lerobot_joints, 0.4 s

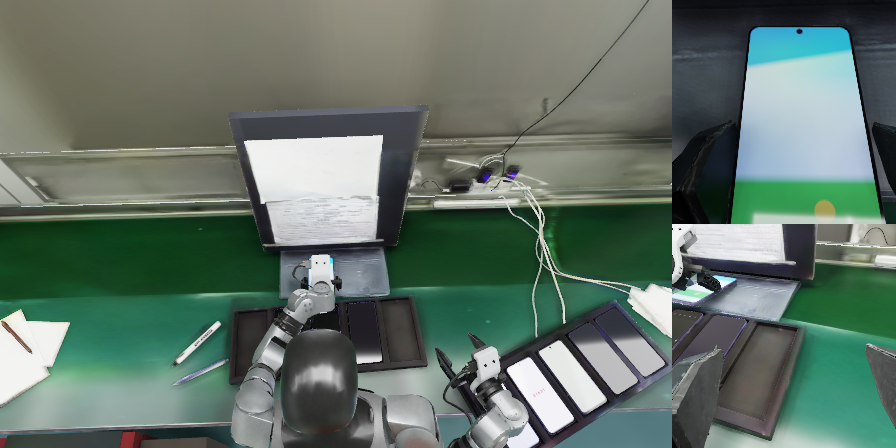R joints 16 -15 -70 -39 24 47 80, 168 -276 171, 88 39 -26, 39 -92 -7, 80. L joints -56 10 -26 20 -69 51 65, 397 32 44, 68 5 -74, 3 -100 -4, 75. Camera -113 -19 1086, 56 1 -83, -1 -100 -2
{"right_j1.pos": 16.4, "right_j2.pos": -14.6, "right_j3.pos": -70.1, "right_j4.pos": -39.3, "right_j5.pos": 24.0, "right_j6.pos": 47.3, "right_j7.pos": 79.6, "right_grip.pos": 100, "left_j1.pos": -56.5, "left_j2.pos": 10.3, "left_j3.pos": -25.5, "left_j4.pos": 20.3, "left_j5.pos": -68.5, "left_j6.pos": 50.6, "left_j7.pos": 64.8, "left_grip.pos": 95}

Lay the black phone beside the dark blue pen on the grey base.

{"right_j1.pos": 16.4, "right_j2.pos": -14.6, "right_j3.pos": -70.1, "right_j4.pos": -39.3, "right_j5.pos": 24.0, "right_j6.pos": 47.3, "right_j7.pos": 79.6, "right_grip.pos": 100, "left_j1.pos": -60.0, "left_j2.pos": 8.8, "left_j3.pos": -25.6, "left_j4.pos": 23.6, "left_j5.pos": -66.9, "left_j6.pos": 48.4, "left_j7.pos": 63.2, "left_grip.pos": 43}
